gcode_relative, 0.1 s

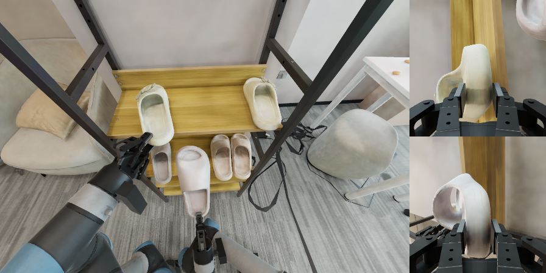R 236 34 637, 80 5 60, 60 5 -80, 25. L 393 159 898, 90 -40 -18, -18 4 -98, 29. Camera 160 16 1246, 57 -4 -82, -7 -100 0

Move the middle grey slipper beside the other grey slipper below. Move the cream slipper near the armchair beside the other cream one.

T1 G91 G1 X11.3 Y7.2 Z-17.9 A-0.4 B4.6 C0.1 S0.3
T2 G91 G1 X-0.5 Y-27.3 Z1.6 A0.0 B-0.1 C-1.8 S0.0
